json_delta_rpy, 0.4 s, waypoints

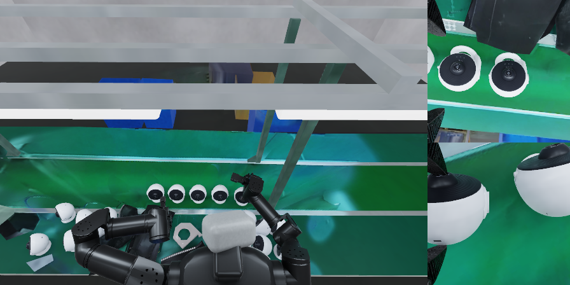R 567 -172 76, 22 11 -97, 92 -35 17, 87. L 413 318 211, 73 16 -66, 66 10 75, 92. Camera -123 45 1314, 69 -1 -73, -1 -100 1

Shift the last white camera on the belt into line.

{"right": {"position": {"x": -0.6, "y": 0.5, "z": 9.8}, "rotation": {"roll": -0.1, "pitch": 0.0, "yaw": 0.0}, "grip": 0.73}}
